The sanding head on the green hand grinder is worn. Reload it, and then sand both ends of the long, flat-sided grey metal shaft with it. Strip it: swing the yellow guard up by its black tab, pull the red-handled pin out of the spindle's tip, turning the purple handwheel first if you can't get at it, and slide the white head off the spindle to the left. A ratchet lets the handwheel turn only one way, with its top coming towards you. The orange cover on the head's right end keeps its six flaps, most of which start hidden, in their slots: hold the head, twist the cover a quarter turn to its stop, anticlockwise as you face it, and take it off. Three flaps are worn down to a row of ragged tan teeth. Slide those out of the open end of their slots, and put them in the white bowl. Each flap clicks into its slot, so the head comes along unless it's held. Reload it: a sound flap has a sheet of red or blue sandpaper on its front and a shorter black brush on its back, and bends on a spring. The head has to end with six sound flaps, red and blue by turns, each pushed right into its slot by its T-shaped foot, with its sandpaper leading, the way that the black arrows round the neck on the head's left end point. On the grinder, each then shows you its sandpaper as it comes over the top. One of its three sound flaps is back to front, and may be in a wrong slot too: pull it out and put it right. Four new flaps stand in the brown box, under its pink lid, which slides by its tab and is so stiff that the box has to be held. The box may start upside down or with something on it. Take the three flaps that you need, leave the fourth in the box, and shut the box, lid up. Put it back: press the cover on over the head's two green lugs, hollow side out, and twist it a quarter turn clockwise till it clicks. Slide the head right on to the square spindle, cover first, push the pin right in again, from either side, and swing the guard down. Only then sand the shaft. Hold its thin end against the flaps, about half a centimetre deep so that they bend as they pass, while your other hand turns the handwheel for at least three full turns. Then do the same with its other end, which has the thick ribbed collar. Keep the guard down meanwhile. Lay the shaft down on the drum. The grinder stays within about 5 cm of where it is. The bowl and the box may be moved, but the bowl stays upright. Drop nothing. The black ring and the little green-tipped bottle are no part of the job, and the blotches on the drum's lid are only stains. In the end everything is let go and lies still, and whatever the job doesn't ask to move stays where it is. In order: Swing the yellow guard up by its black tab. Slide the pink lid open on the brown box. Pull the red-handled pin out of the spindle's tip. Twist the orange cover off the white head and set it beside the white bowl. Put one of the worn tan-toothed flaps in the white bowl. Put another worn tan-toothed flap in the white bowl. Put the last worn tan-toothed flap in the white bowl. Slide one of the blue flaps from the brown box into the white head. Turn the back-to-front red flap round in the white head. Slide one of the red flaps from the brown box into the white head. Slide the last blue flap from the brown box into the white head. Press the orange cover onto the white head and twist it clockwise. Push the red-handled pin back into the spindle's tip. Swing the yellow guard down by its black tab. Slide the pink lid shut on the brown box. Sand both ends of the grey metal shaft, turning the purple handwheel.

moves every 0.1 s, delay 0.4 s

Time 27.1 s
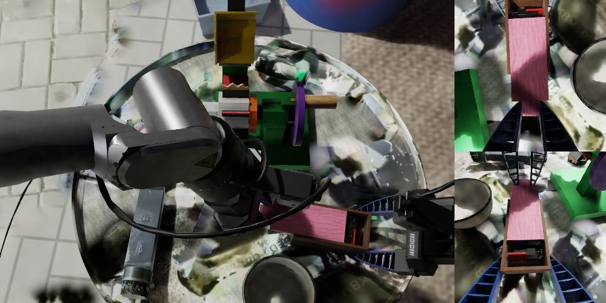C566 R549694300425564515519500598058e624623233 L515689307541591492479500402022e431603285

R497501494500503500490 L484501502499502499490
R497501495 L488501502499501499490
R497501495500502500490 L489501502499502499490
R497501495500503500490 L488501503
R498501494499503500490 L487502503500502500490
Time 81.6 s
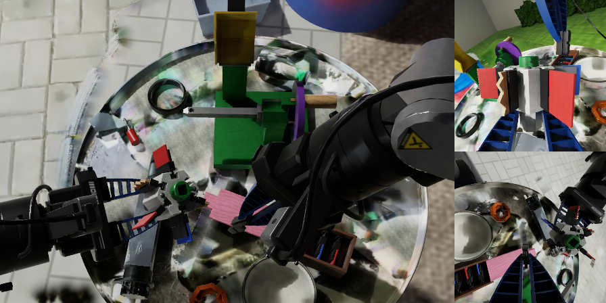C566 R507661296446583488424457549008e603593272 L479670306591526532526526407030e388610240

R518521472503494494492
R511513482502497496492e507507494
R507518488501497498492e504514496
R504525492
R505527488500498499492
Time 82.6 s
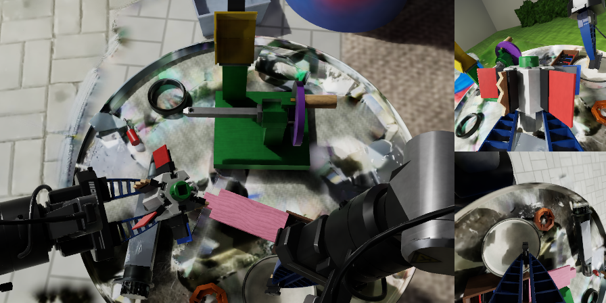C566 R518680280458590489414464535008e609599267 L479670306591526532526526407030e388610240

R500510499
R500508499
R500507499
R500506500
R500506500
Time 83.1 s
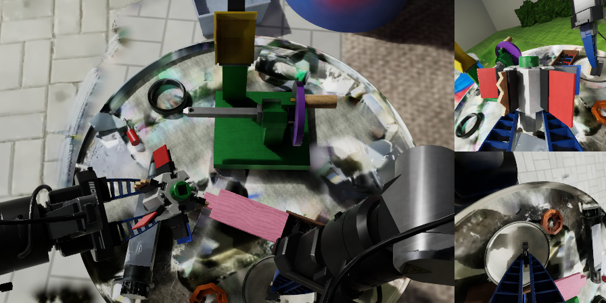C566 R518686279458590489413464534008e609602267 L479670306591526532526526407030e388610240

R500506500
R500504500
hold
hold
hold
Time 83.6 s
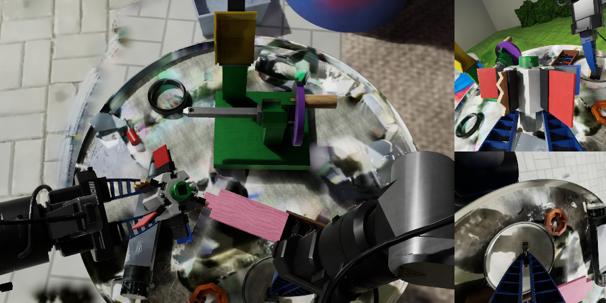C566 R518689279458590489413464534008e608604267 L479670306591526532526526407030e388610240

R500500500500500500514
R500500500500500500514
R500500500500500500511
hold
hold
hold
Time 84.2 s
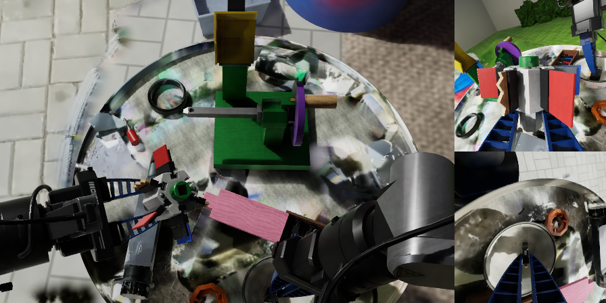C566 R518690279458590489413464534015e608604267 L479670306591526532526526407030e388610240

hold
R499486501
R499471502500501501500
R492462512500507505500
R486462519499512507500
R482468523498513509500
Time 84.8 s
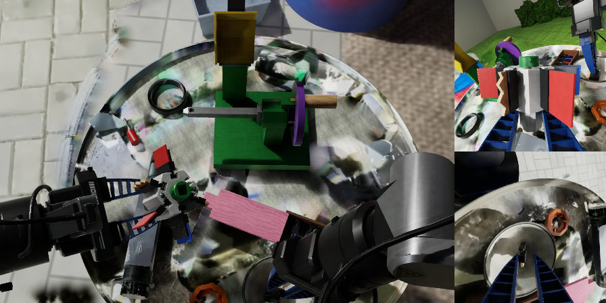C566 R518689278458590488413464535021e608604267 L479670306591526532526526407030e388610240

R481474525498514509500
R486480521498513508500
R488483516499510507500e502505498
R495491509486525503500e500506499
R498497503472539500500
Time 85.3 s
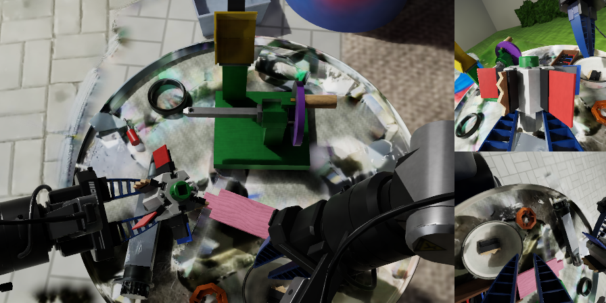C566 R512673285447585493425457550021e610598267 L479670306591526532526526407030e388610240

R499500500469542499500
R499499501469542499500
R496495505482525502500
R492490510495511504500e500505500
R487484515498510506500
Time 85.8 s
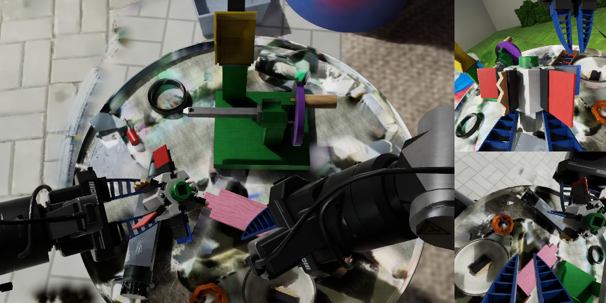C566 R508668290440580498462474589021e610600267 L479670306591526532526526407030e388610240

R484481518498512508500
R483480520498513509500
R483481519498513508500
R486491513499508505500
R490499506500502503500
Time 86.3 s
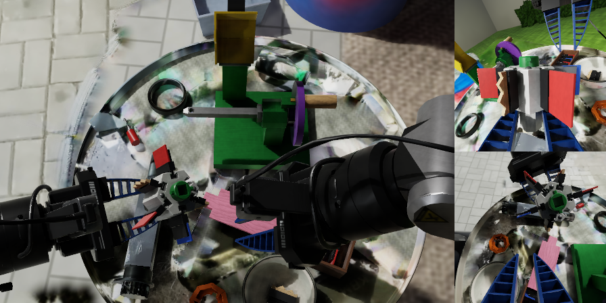C566 R504663295435576503501497600021e609600267 L479670306591526532526526407030e388610240

R493504503
R495505503500501501500
R495504502
R496504502499502500500
R496503502
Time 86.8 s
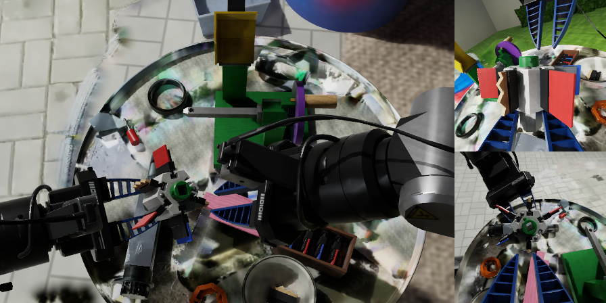C566 R497658301429569511515500599021e607602269 L479670306591526532526526407030e388610240

R496502501
R498501501
Re501504499
hold
hold
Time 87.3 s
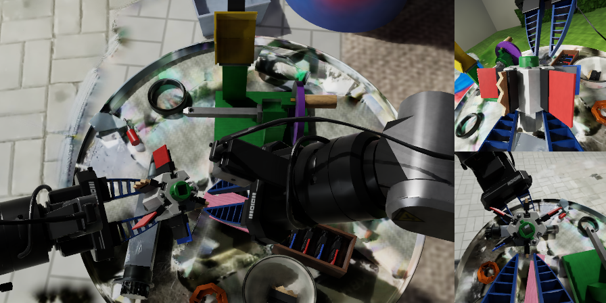C566 R494660302429569512517501598021e606603270 L479670306591526532526526407030e388610240

hold
hold
R498502502501500501500
R495504503
R492511502
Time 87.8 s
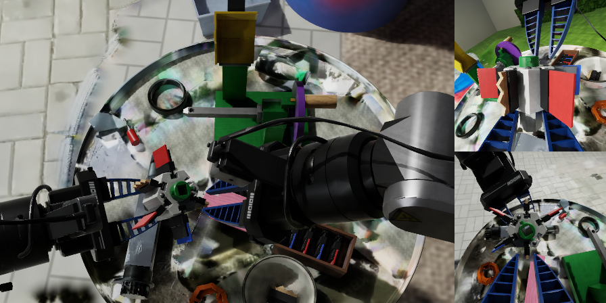C566 R494661302429569512517501598021e605605270 L479670306591526532526526407030e388610240

R489517501
R493513500
R498505499
R500501500500500500478
R500500499500500500478
R500500499499500500491
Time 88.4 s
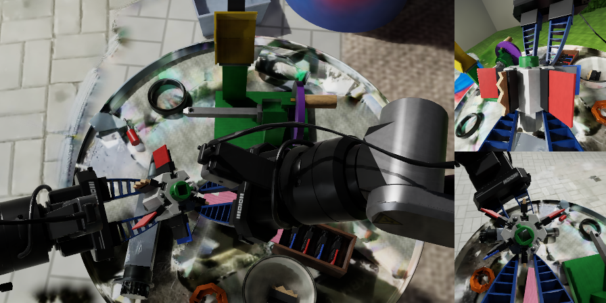C566 R491665304428568513517500598021e603608271 L479670306591526532526526407030e388610240

R500500499499500500492
R500500499500500500492
R500500500500500500492
R505493499
R510485498
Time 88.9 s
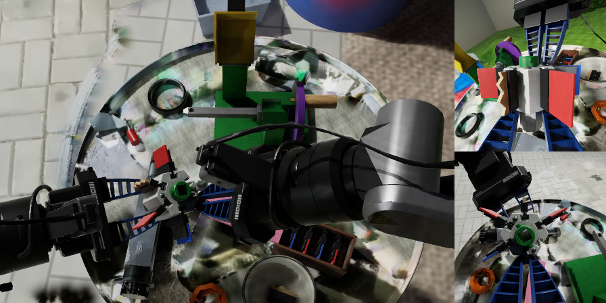C566 R491665304428568512518501598009e602608271 L479670306591526532526526407030e388610240

R512480499
R512480499
R512480498
R512480498
R516486492497502497492
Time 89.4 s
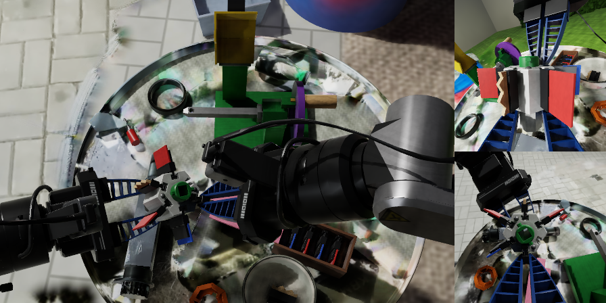C566 R493662303428568512518502598008e604606270 L479670306591526532526525407030e388610240

R520493487494504495492
R520504480490505492492e506494495
R519513476487506490492e502498499
R517517474487506491492
R517518473487506490492
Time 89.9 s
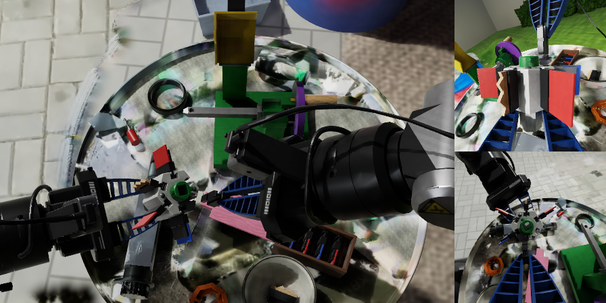C566 R500654300430571511520505598008e609600267 L479670306591526532526526407030e388610240

R519519473486506489492
R518518474486506490492
R518519474486506490492
R518519473486506490492
R510511484492503494492
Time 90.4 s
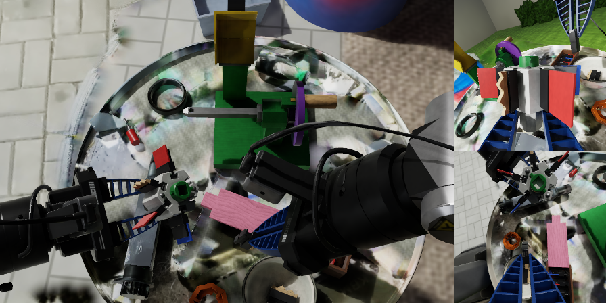C566 R510662288445583500534522591008e610598267 L479670306591526532526526407030e388610240

R505517492496501497492
R504525494497502498492
R505527492496502498492
R504522493496501498492e498517499
R502512496e498512499
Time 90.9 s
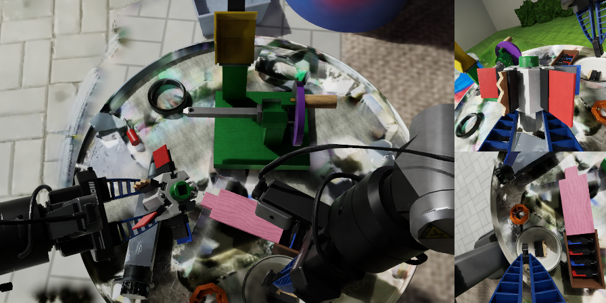C566 R518670278457589487546534582008e609599268 L479670306591526532526526407030e388610240

R499509498
R499510500
R500512498
R501510498
R500508499
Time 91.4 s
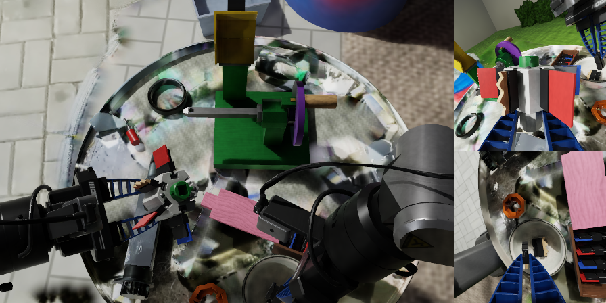C566 R519680275459590484549536580008e608605267 L479670306591526532526526407030e388610240

R500507500
R500506499
R500507499
R500506499
R500504499
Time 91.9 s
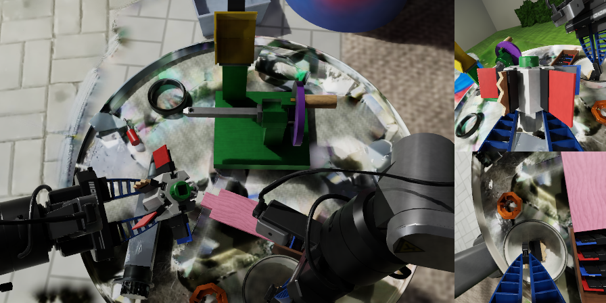C566 R519685276459590484549536580008e608607267 L479670306591526532526526407030e388610240

hold
hold
hold
R500500499500500500514
R500500500500500500514
